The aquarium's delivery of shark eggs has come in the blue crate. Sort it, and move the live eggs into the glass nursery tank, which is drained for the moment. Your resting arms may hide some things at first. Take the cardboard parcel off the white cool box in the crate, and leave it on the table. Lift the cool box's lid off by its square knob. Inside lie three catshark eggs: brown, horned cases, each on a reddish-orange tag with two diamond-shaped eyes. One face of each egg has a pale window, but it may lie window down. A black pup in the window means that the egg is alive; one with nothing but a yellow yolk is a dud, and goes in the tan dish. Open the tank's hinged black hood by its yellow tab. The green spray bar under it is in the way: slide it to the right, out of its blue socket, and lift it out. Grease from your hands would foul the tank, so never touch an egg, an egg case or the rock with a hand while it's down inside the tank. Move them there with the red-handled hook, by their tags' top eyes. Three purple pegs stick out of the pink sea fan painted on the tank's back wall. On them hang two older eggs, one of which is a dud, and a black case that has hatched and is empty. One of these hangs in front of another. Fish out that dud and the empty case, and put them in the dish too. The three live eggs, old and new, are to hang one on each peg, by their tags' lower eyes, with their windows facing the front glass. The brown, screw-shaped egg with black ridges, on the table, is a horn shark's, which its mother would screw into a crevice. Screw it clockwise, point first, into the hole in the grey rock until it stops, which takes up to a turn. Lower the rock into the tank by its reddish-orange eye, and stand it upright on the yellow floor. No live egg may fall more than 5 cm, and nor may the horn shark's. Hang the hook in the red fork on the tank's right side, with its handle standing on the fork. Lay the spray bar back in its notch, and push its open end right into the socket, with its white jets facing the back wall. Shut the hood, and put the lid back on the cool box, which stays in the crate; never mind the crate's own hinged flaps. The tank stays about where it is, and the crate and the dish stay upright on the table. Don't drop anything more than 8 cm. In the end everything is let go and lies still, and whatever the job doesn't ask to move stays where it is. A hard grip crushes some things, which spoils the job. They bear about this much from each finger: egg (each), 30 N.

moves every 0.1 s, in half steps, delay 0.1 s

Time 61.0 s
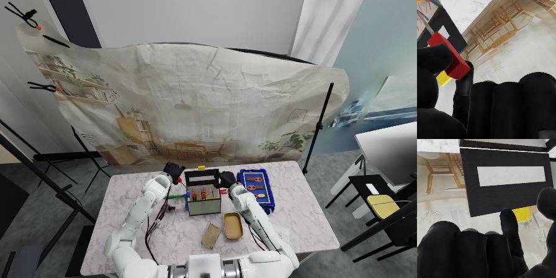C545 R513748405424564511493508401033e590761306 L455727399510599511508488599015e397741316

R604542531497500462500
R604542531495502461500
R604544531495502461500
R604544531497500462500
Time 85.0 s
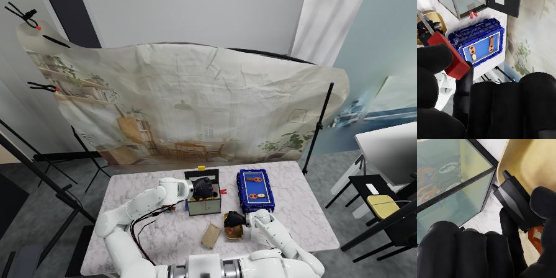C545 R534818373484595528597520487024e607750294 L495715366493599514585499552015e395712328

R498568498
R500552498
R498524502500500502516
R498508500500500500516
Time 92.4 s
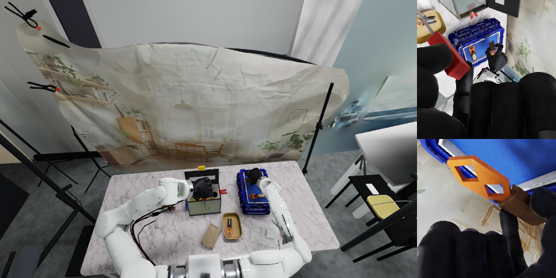C545 R570785429478596517518521404025e601750308 L495715366493599514585499552015e395712328

R447474409540458483490
R445478413540456483490
R445484417540456481490
R444488423540456481490
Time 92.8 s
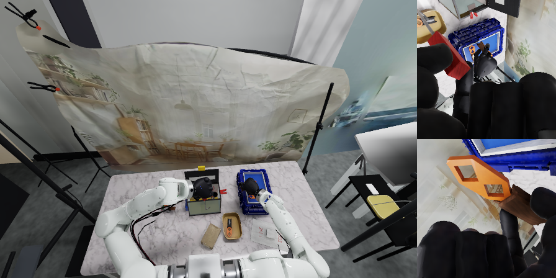C545 R559780411482590539550542424025e611744293 L495715366493599514585499552015e395713327

R442494429540456481490 L492508501511502489490
R443496433540456481490 L484514503522504480490
R441498435540454483490 L472530502531508470490
R441500439540454481490 L470536504537510463490
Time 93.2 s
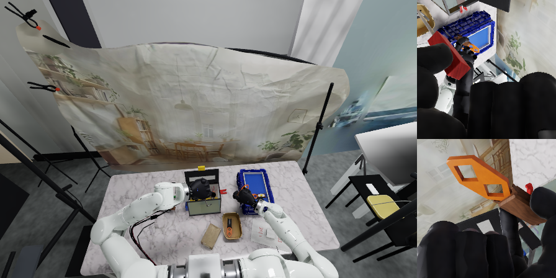C545 R547778397478578558576551460025e614740288 L493715367505596527586482548015e389718320

R442502445540456481490 L462548501538518473490
R442500449542456483490 L460550501539528485490
R443500457542456483490 L459550505537534495490
R441502461540456481490 L459548511534538501490
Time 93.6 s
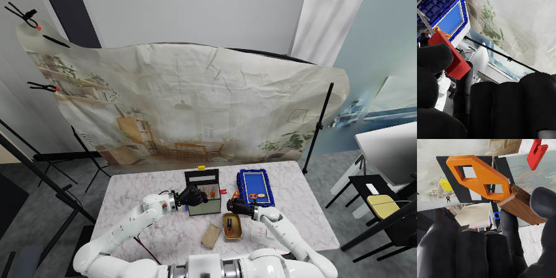C545 R535780385466563570589545503025e614740290 L487722368528580553587455521015e379727299

R442504469542456481490 L461542513529540508490
R442506475542454483490 L463538515527542516490
R441510483542456483490 L467532515516546523490
R439510489542456483490 L473524516506546529490
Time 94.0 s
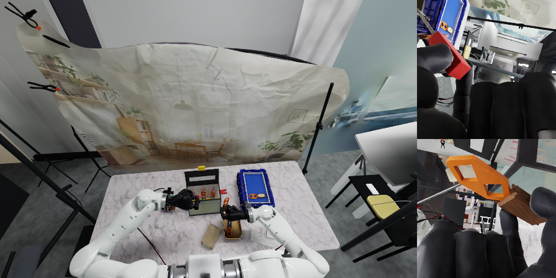C545 R523782378450547573586525543025e610745296 L479731368540571558591463482015e378727297

R447510492535462487490 L489514513504540526490
R456506496531468489490 L505510506502534522490
R468504497523476490490 L527506494501518512490
R476500500517484493490e495490534 L541502489
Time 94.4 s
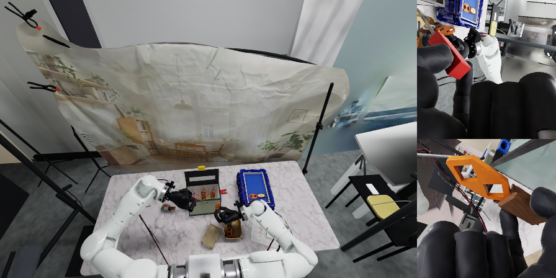C545 R513785376436536568573503568025e604750304 L478734369541577549588480458015e383725309

R488498501508492497490e504482524 L538504483
L531504485
R504498502 L517502491
R504498504 L508502497
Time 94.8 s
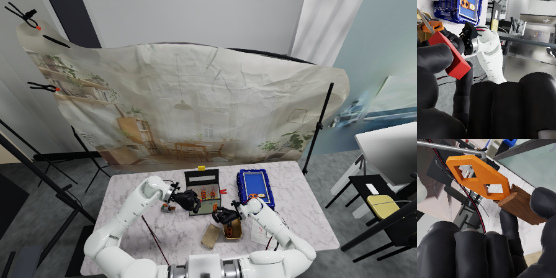C545 R510786375433534566569498572025e604748307 L484735367541577549588481457015e385726311

R504496504
R502496502
hold
hold
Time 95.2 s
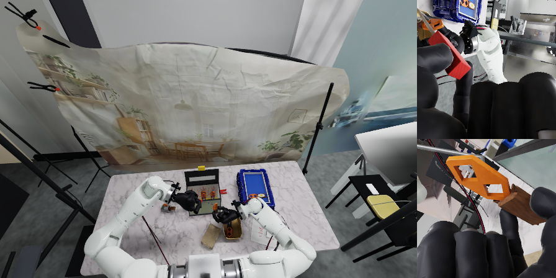C545 R511786376433534566569498572025e604748307 L484735367541577548588480457015e385726311

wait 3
L513496493
L525490488
L528486482
L522484482
Re507486509 L511480487
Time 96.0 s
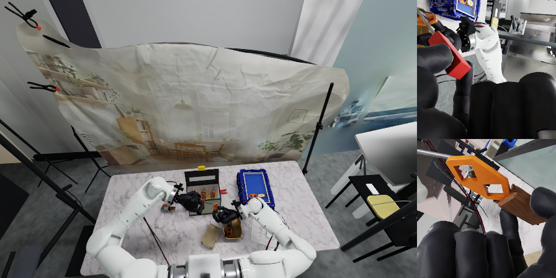C545 R511786376433534566569498572025e604748308 L488734365541578548588480457015e386727313

Re509484511 L507478493
R500504498500500500528 L502484498
R498502498500500502528 L502492498e496488502
R498502500500500500518 L500496498e496490500
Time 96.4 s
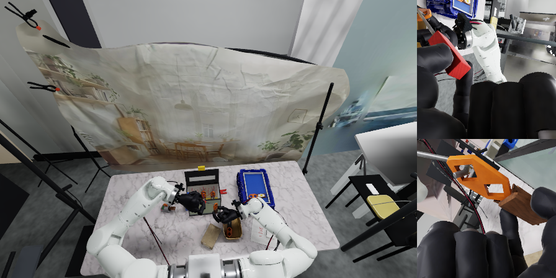C545 R511785376433533566569498572033e605746308 L490731364541578548588480457015e386726313

hold
hold
hold
hold
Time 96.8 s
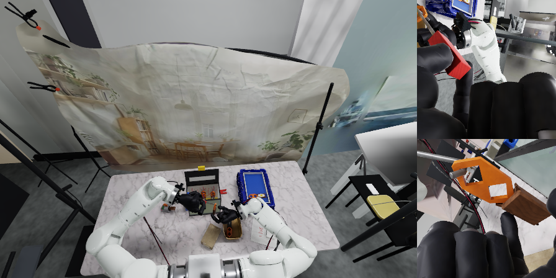C545 R510785376432533566569498572044e605746309 L490731363541578548588480457015e386725313

hold
hold
hold
hold
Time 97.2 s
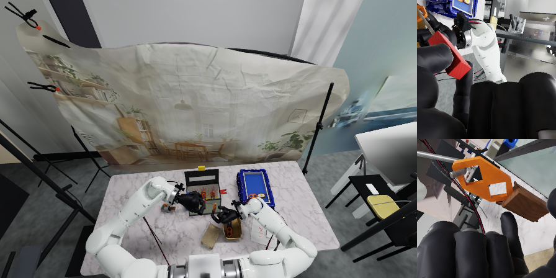C545 R510785376433533566569498572044e606745308 L490731363541578548588480457015e386725313

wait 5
R535482467 L500482500
R570466433 L500464500
R550478450 L502448502500496496490
R510494479 L502440502503490492490
R494498496 L502420500505476486490e481480482
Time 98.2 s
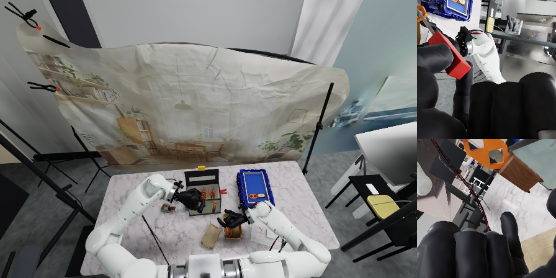C545 R520782368433534566569497572044e613737302 L490723364541577549589479459015e385723314

L498402500506466478490e472478470
L494406505508462479490
L495416508508462477490
L495440512500462480490
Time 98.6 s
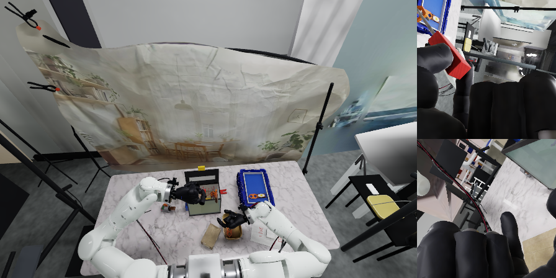C545 R519781367433533566569498572045e613737302 L489704365539569561592465480015e382720309

L493456515491460483490
L490478523487460485490
L490490527485462485490
L492502529481462486490
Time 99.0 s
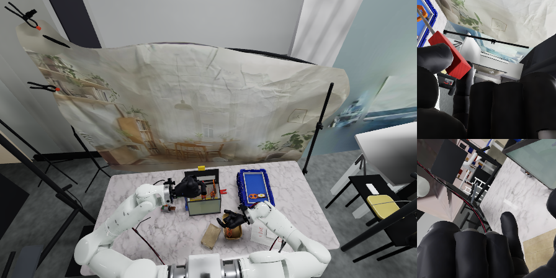C545 R519781367433533566569498572045e613738302 L488695369529568567588453510015e380720307

L492504529479464490490
L496504526472468496490
L498502526470468498490
Re504492504 L498502526470468498490
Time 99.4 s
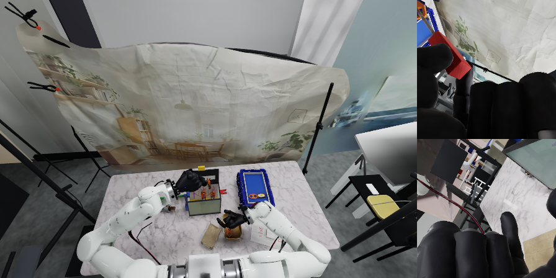C545 R519781367433533566569498572045e613737302 L485696376516579560578453542015e382719310

Re503490506 L498506526468470499490
L498508524469476506490
L500508520469482511490
L501512518469484513490
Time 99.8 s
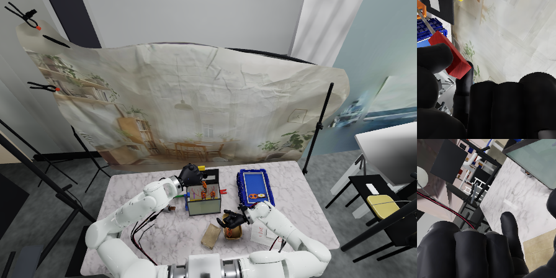C545 R519781367433533566569498572045e614737302 L484698381503591541567467566015e388714320

L500512520471484514490
L498514522469484513490
L498514524469484513490
L484520543477478510490
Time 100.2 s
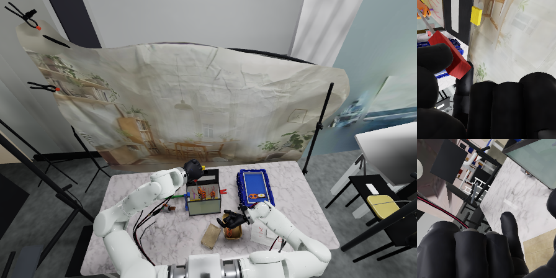C545 R519781367433533566569498572045e614736302 L482701384490598519560490579015e395708329

L471526562488474505490
L469550560494470503490
L476570550496468502490
L492602523496468502490
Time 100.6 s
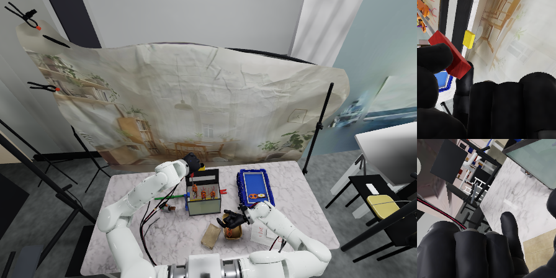C545 R519781367433533566569498572045e614736302 L477707396485598510543498590015e399707331

L504618502496468502490
L513628491496470502490
L513628491496470502490
L509624493496472502490
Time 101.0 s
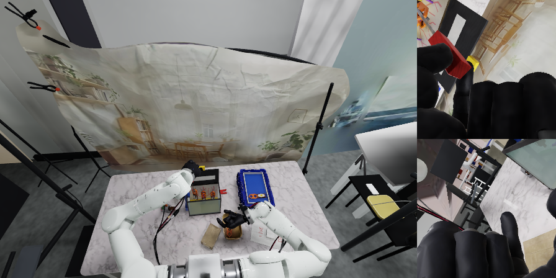C545 R519781367433533566569498572045e614736302 L476729399484598506518497598015e400715332

L506620495496472502490
L496596502496480502490
L487576507496490502490
L487540507
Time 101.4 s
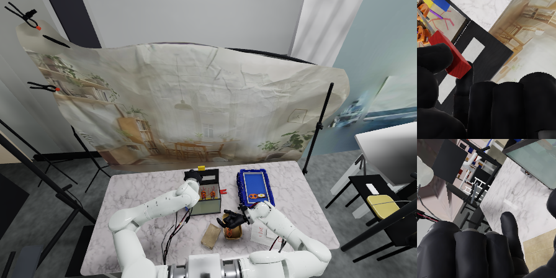C545 R519781367433533566569498572045e614736302 L476749399483599502501498600015e403722332

L492520499
L498504500
hold
hold
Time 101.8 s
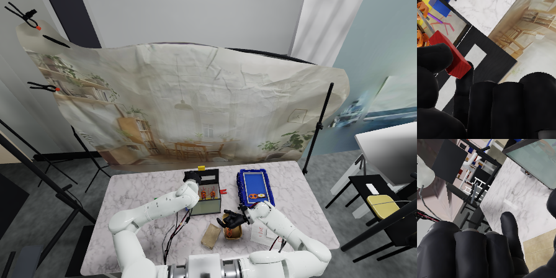C545 R519781367433533566569498572045e614736302 L475752400483598501500499600015e403724331

hold
hold
hold
hold
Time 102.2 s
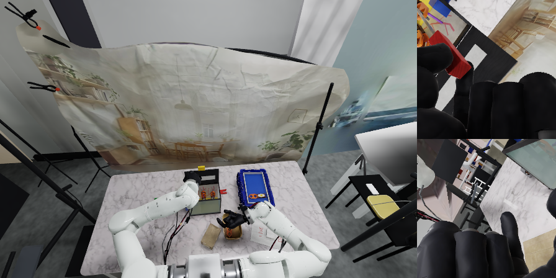C545 R519781367433533566569498572045e614736302 L475752400483598501500499600015e403724331

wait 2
L499502512
L496502526
L495502532
L499502532
